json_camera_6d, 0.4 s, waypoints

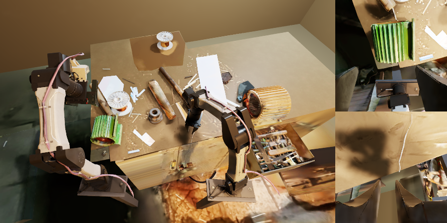R 126 106 951, -2 60 80, 95 27 -18, 22. L -352 -37 749, 2 10 99, 100 2 -2, 87. Camera 1064, 0 -54 -84
{"right": {"position": [0.126, 0.106, 0.951], "rotation": [0.325, -0.755, 0.569, 0.945, 0.275, -0.176], "gripper": 0.022}, "left": {"position": [-0.352, -0.037, 0.749], "rotation": [0.020, -0.995, 0.102, 1.000, 0.018, -0.024], "gripper": 0.087}}

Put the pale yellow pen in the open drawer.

{"right": {"position": [0.126, 0.103, 0.946], "rotation": [0.325, -0.758, 0.566, 0.945, 0.277, -0.172], "gripper": 0.022}, "left": {"position": [-0.352, -0.037, 0.749], "rotation": [0.019, -0.995, 0.101, 1.000, 0.017, -0.024], "gripper": 0.087}}
